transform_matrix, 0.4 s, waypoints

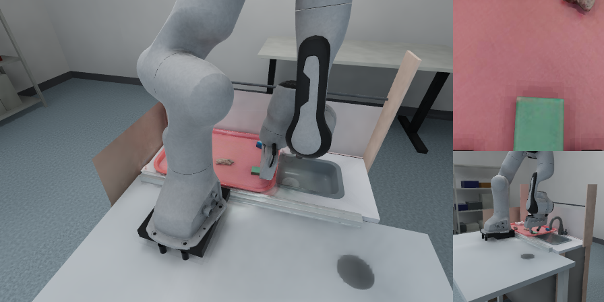R 189 -153 34, -6 17 -98, 99 16 -3, 57. Camera -404 -233 541, 76 26 -60, 32 -95 0
matrix: -0.153 0.987 -0.056 0.189 0.972 0.160 0.174 -0.153 0.181 -0.028 -0.983 0.034; gripper: 0.057

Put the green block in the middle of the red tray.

matrix: -0.186 0.982 -0.041 0.193 0.961 0.190 0.203 -0.150 0.207 -0.001 -0.978 0.022
